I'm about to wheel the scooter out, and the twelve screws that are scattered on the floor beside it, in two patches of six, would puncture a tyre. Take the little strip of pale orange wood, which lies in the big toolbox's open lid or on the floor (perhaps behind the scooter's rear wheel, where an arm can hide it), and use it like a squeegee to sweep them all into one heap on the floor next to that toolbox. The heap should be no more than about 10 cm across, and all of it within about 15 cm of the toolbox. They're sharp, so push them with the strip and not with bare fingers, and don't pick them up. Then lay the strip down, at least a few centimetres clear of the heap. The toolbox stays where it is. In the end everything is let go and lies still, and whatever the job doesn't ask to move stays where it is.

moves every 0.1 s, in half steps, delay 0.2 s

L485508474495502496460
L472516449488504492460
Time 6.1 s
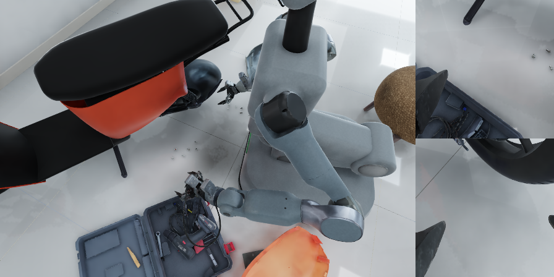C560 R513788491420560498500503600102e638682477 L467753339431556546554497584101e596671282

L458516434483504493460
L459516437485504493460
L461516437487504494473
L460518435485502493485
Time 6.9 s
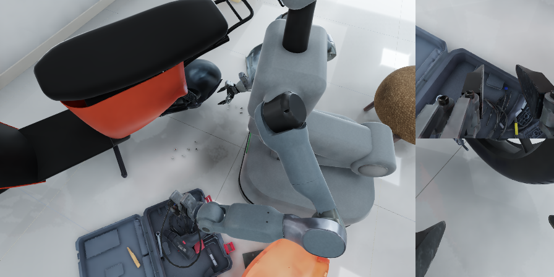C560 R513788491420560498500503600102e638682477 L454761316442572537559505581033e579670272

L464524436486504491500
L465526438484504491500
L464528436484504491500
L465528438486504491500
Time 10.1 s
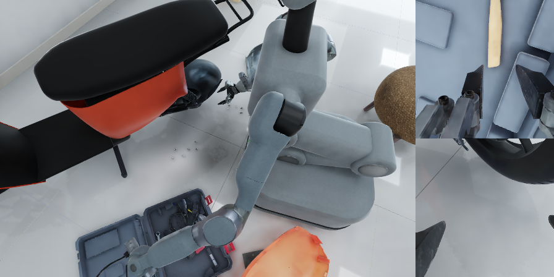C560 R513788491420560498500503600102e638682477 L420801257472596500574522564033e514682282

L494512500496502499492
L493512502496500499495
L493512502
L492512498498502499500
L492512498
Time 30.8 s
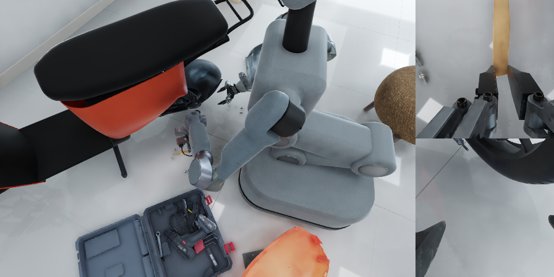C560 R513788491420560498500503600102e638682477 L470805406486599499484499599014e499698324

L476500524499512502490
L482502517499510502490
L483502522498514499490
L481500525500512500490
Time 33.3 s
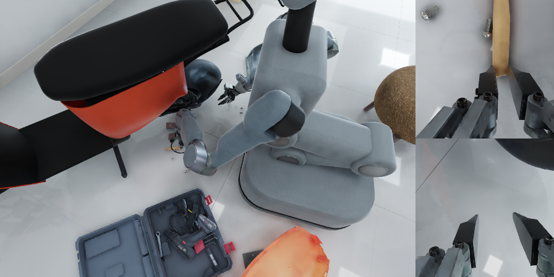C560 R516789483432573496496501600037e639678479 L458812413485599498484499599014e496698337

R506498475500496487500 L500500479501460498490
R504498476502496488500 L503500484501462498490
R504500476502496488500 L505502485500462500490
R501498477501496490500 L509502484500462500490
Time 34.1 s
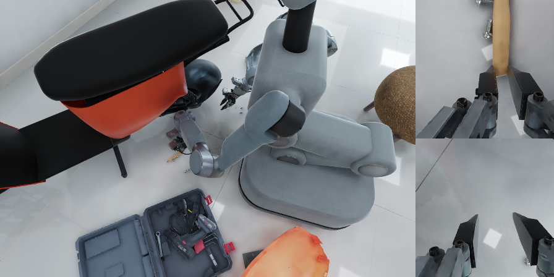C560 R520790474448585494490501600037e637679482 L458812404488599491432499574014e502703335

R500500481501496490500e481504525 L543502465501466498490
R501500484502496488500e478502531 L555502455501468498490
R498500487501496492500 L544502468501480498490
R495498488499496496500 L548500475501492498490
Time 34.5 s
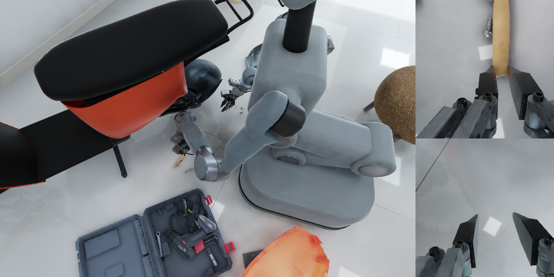C560 R521790471456589494488500599037e635680484 L465812397491599488416499554014e507705331

R502500488502496492500 L557500468
R500500487502496492500e479500525 L558502464500498500490e551514458
R496500486501496492500e473500533 L551502472e553514467
R500502487502496488500 L551500479503500497490
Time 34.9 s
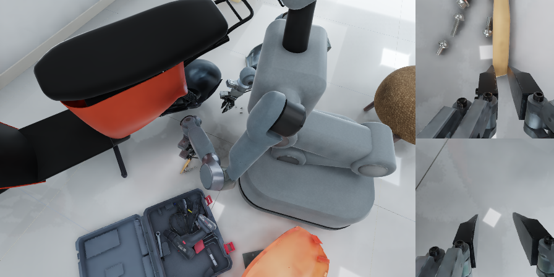C560 R521791469460592494486501599037e630680489 L474812391491599487414498551014e513706323

R499502485502496488500 L536500478501502498490
R499502485504494489500 L526500483
R500502485504494489500 L502500507500514500490e513506506
R500502485502492488500 L482500524500526500490e499506523
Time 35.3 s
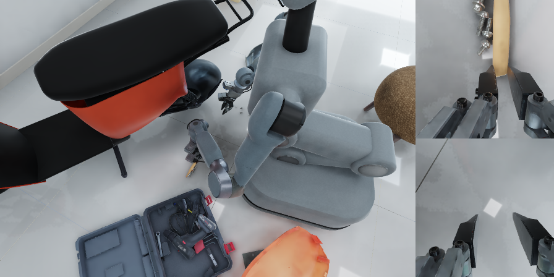C560 R522791467469595495485501599037e620678501 L482812388492599489414499551014e519708319

R497504489502492488500e418480560 L492500537501530498490
R496504492504494489500 L507500538498534499490
R498504493504494489500 L524500541498536499490
R499504491504494489500e419486535 L531500541500536500490
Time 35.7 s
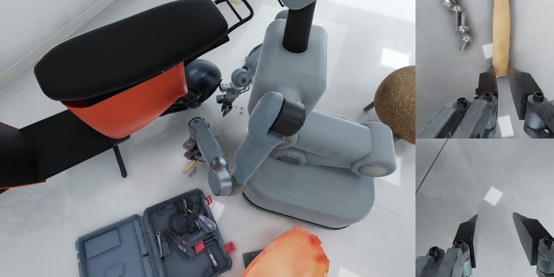C560 R522792464478597495482501598037e604674513 L480812394489599490428499569014e519708321

R497504497506494489500e416486532 L529500539500536500490
R494504498506494489500 L528500543500536500490
R494504498504494489500 L526500542500534500490
R495504496503496490500e437490513 L521500534500528500490
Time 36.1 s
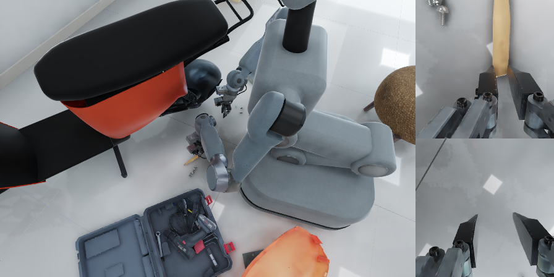C560 R523793462487599497479501598037e590672518 L486812402488599493448500586014e516708324

R494504500504496493500 L515500524500522500490
R496502501 L508500513500512500490
R498502499501498496500 L507500511500510500490e481492507
Re468490507 L508500513500512500490e479492508
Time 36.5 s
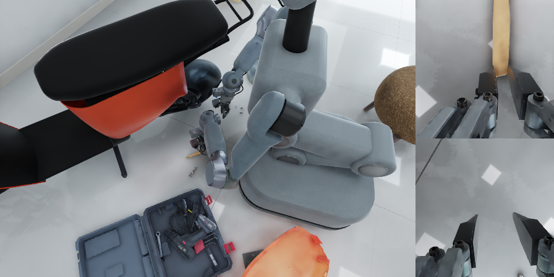C560 R522794462492600498477500597037e580671520 L490812407487599495462500593014e514708327

R497502501501498496500 L506500513499512502490
R497502501 L506500513500510500490
R498502499501500496500 L510500516500512500490
R501502498e463488505 L506500514500512500490
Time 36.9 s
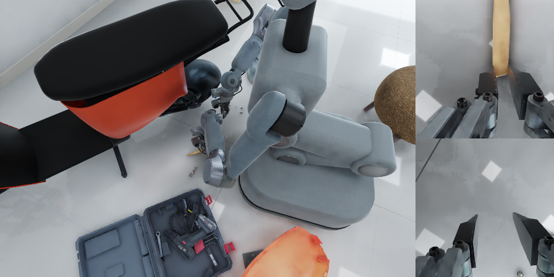C560 R522794461495600498476501597037e575670521 L492812410487599496470500595014e512707328

R498502499501498498500e460484506 L507502511500508500490
R497502503 L503500505
L502500501e487494500
Le487494500
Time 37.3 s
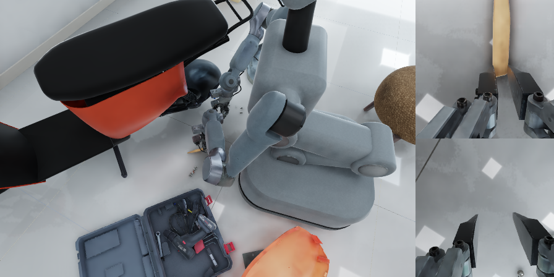C560 R522794461497600499475501597037e571669522 L493812412486599497475500597014e511707330

L496500499
hold
hold
hold
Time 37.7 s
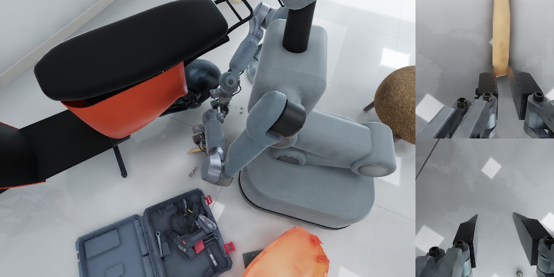C560 R522794461497600499475501597037e571669522 L493812412486599497476500597014e509706330

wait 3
R500500500501510503500 L500500500500516500490
R499500497501520504500 L500500500500532500490
R502500494499522504500 L498500499500540500490
R501498496499522504500e492492504 L500500500500540500490
R501498498499524504500e490490505 L501500498500538500490
R501498503501522504500 L501500498500538500490
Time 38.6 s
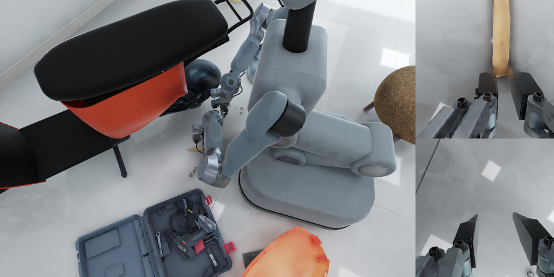C560 R522795460494600499492501600037e572669521 L493812412486599501502499600014e506704328

R502500501501522504500 L499500497499522502514
R505500497501522504500 L499500497499506502509
R499500489501522504500 L503474499500502500520
R497500478501524504500 L502446501500502500514
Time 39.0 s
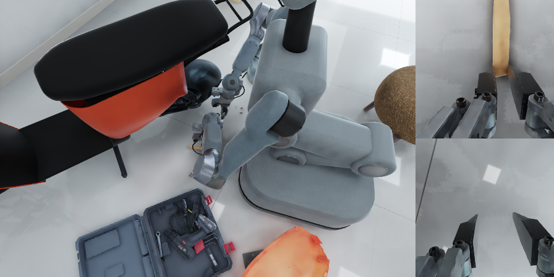C560 R521795460490600501509500600037e571670521 L493812412486599503518499598022e502701326

R494502473499514502500 L489438488504512501510
R496502473 L478442476507522504500
R489504469 L469458454508528507500e485462422
R484506457 L473468453511534506500e490458419
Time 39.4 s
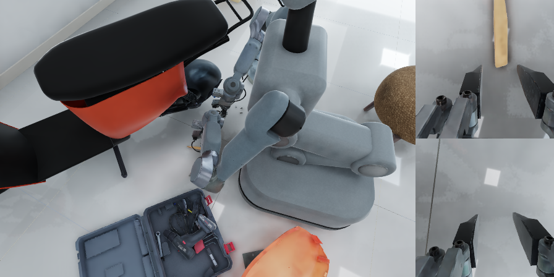C560 R520795456489599502519501598037e570674519 L490802408485599505526499597035e500697318

R481506450 L472474445508534507500
R481508454 L468474448508534507500
R481510456 L474476450508534507500
R481510456 L470476448508534507500
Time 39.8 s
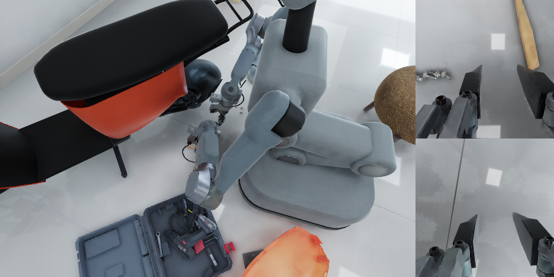C560 R517796446489599502519501598037e566680514 L484796397483597517550494587035e497687302

R476510457 L473478447508534507500
R476510459 L469478446508532509500
R475512460e486534464 L473478447506534506500
R473512460e487534462 L473478447506534506500
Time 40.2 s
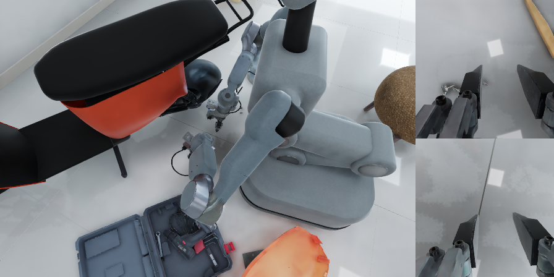C560 R512798437489599501519501598037e561686508 L477792387483594528570492571035e496674289

R473514460 L467478445508532507500
R472514462 L470480444506532506500
R472514464 L464482442506532508500
R469514465 L463480444508532509500
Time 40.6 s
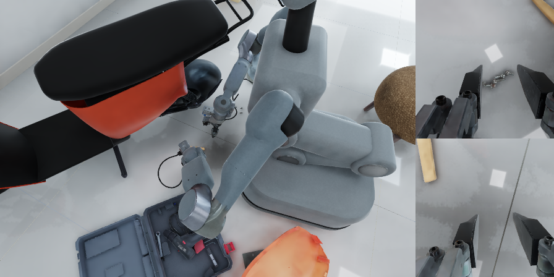C560 R507801428489599501519501598037e556692500 L472787376487592538586492550035e497661280

R465514466 L463482440506532508500
R465516466 L463482440506532506500
R466516470 L463482444506530506500
R470514476 L464486449504524508500
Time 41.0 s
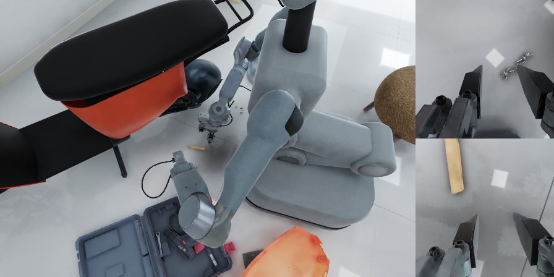C560 R500804420489599501519501598037e551696493 L466782366494588547597494525035e499652274

R476512482 L473490460504518506500
R486506491 L484494478503508503500
R489504494 L486496479501508503500
R486504491 L489494482501512503500
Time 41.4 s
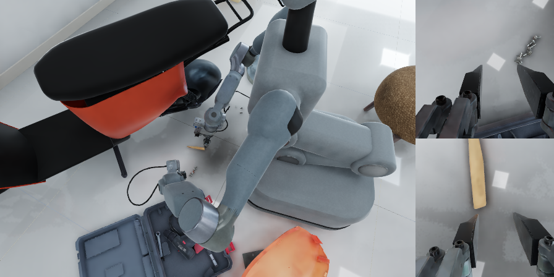C560 R496806415489599502519501598037e547699487 L461780358496586550599497512035e500648272

R487504489 L482496477501508503500
R488504492e502508488 L487496481501506503500
R491504495 L491496482501506503500
R494504494 L492496485501506503500
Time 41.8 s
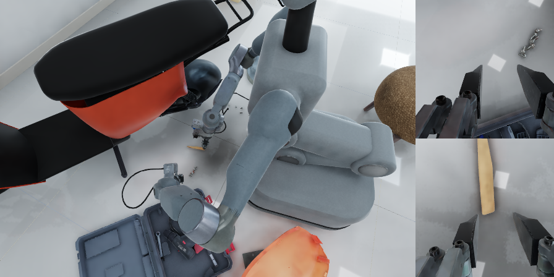C560 R493807414488599502519500598037e546700485 L459779355499585552600499504035e501647271

R494504494 L490498486499506502500
R494504494 L490496486500508500500
R495502496 L492498491
L495500496
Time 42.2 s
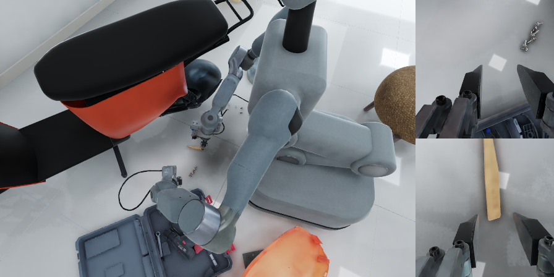C560 R492808412489599502519500598037e545701483 L458777352502585553600499499035e501646271

hold
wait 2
R497504501
R495510503
R492512504
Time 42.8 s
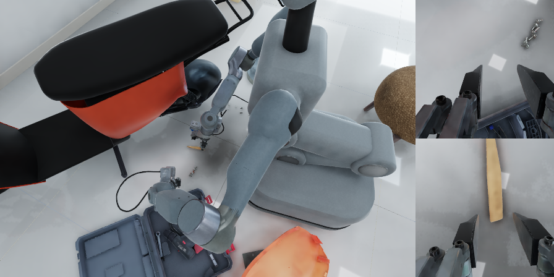C560 R492808412489599502519501598037e545701482 L457777352501585553600499499035e501646271

R494512504
R497512503
R501512503
R504510501
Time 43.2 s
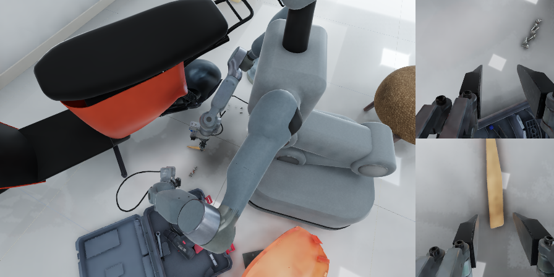C560 R491810412489599502519501598037e545701482 L457777352501585553600499498035e501646271

R506508500
R507508498
R506508500
R506506500
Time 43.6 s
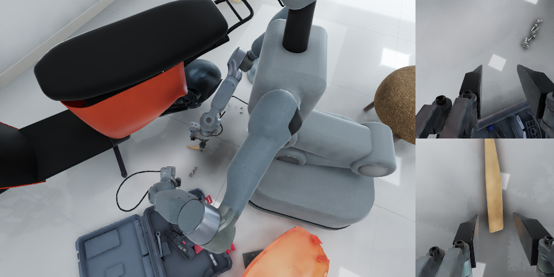C560 R491812412489599502519501598037e545701481 L457777352501585553600499498035e501646271

R506506500
R500500500
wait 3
R502498501500500500485
R502496501500500500485
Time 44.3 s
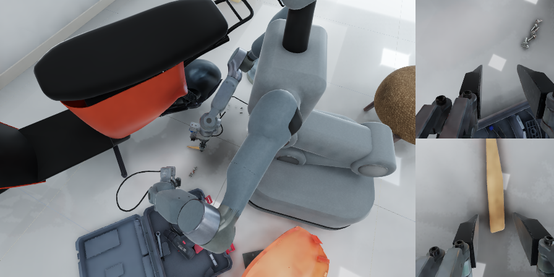C560 R491812412488599502519501598037e545701481 L457777352501585553600499498035e501646271

R500496500500500500468
R500498500500500500475
R499500502500500500487
R499500502500500500487
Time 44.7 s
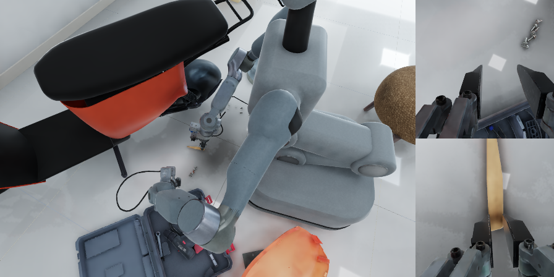C560 R491812412489599501519501598014e545701481 L457777352501585553600499498035e501646271

R499498502500500500487
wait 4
R502476501
R505450504
R525458514499494502490
R546476527499490502490
R552492529500492500490
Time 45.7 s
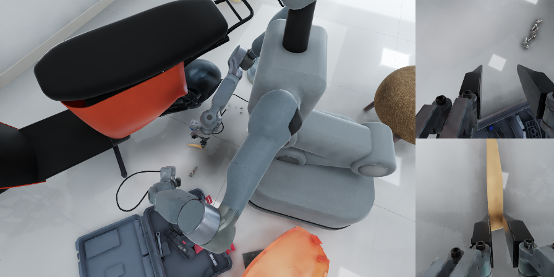C560 R492805414488599502518501598014e546699485 L457777352501585553600499498035e501646271

R555496526498492499490
R558496529498490499490
R566498538501490498490e550486541
R565498532498490499490e553486538
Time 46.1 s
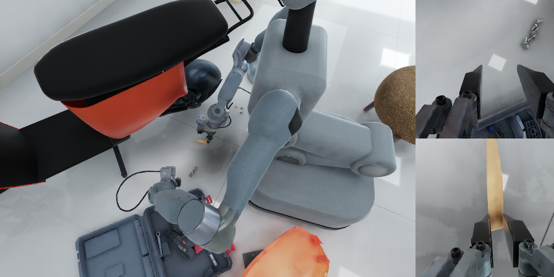C560 R503803422488599501512500599014e553696494 L457777352501585553600499498035e501646271

R566498530498490499490
R562498535501490498490
R567498534499490497490
R566498536498490499490
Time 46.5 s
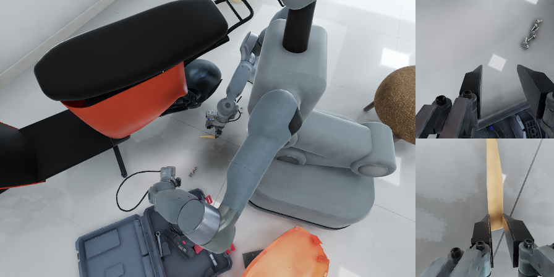C560 R515803430488599501505500600014e562691503 L457777352501585553600499498035e501646271

R566498536500490500490
R567498532501490498490
R567500532499490497490
R564500535498490499490e548468528
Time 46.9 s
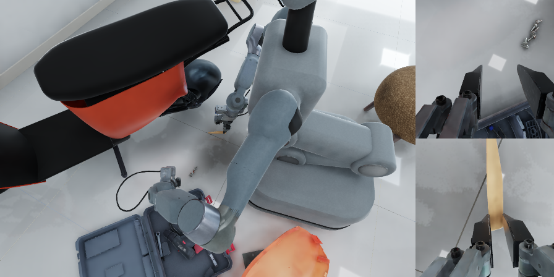C560 R527802438488599500498500600014e570685511 L457777352501585553600499498036e501646271

R566500538500490500490e550468527
R569500535499492497490
R565500533499492497490
R566500538501490498490
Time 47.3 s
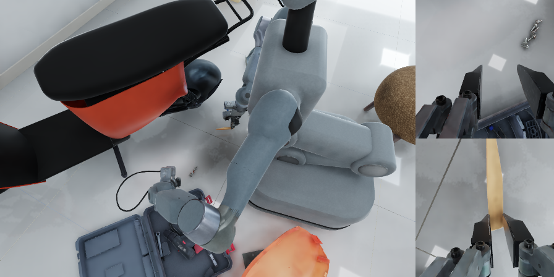C560 R539802446488599498490500600014e578677516 L457777352501585553600499498036e501646271

R566500536501490498490
R566502536501492498490
R566502536498492499490
R568502537498490499490
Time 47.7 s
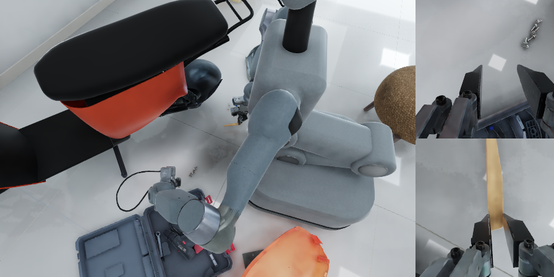C560 R551802454488599498484500599014e584669521 L457777352501585553600499498036e501646271

R564502535501490498490
R544502520e524482504
R534502517501496498490e522486503
R530502518
